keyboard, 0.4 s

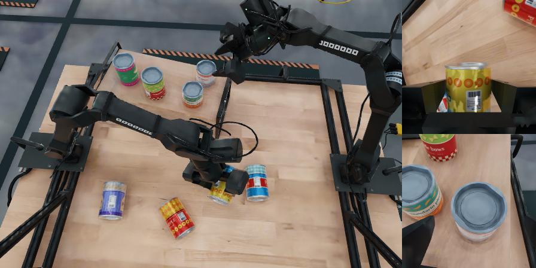R 57 581 526, -72 69 7, 11 1 99, 79. L 72 723 177, 39 85 -34, -79 50 35, 67. Camera 810, 1 89 45, 100 -2 0

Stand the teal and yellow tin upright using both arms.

R> d17 r13 s44 k14 e6 j2 L> d1 r15 w1 k2 q2 l7 x11
